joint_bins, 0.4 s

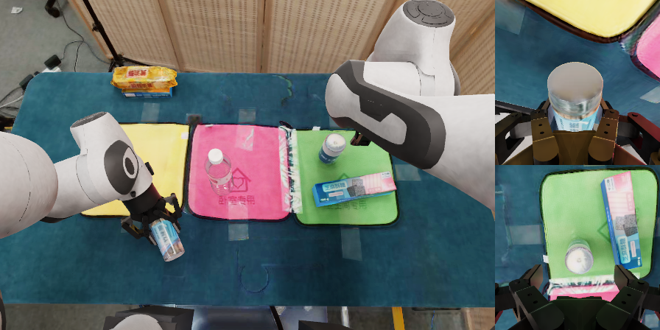R joints -7 5 11 -128 -1 133 48, 534 -215 191, 0 0 -100, -100 -2 0, 85. L joints 0 3 4 -156 -20 125 -58, 262 217 67, -48 -32 -82, 56 -83 0, 51. Camera 154 0 849, 36 4 -93, 9 -100 0

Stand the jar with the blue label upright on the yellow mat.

128 128 128 128 128 128 128 255 129 123 128 125 128 134 138 33
